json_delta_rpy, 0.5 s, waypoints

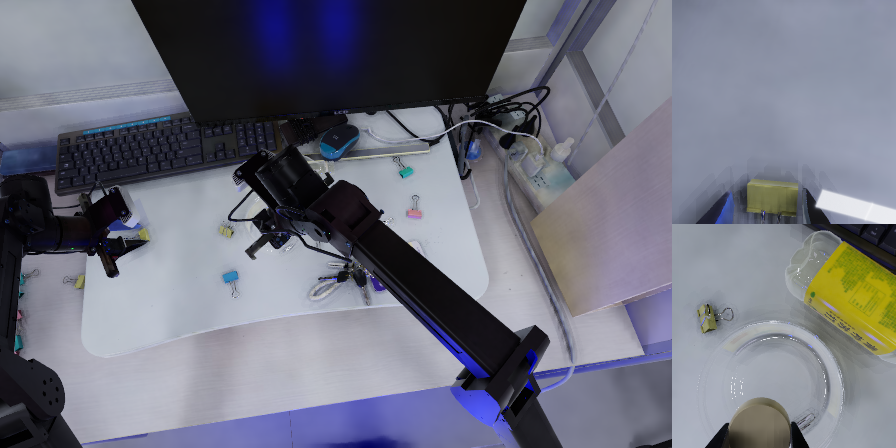R 460 56 173, 43 37 -82, 63 -78 -2, 29. L 501 324 75, 24 -57 -79, -93 -38 -1, 35. Camera 151 -3 814, 40 -5 -92, -13 -99 0

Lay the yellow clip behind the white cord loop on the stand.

{"right": {"position": {"x": 3.1, "y": -0.9, "z": -4.5}, "rotation": {"roll": -0.7, "pitch": -0.3, "yaw": -0.7}, "grip": 0.25}, "left": {"position": {"x": -5.0, "y": 8.4, "z": 26.8}, "rotation": {"roll": -0.2, "pitch": 0.4, "yaw": -1.8}, "grip": 0.53}}
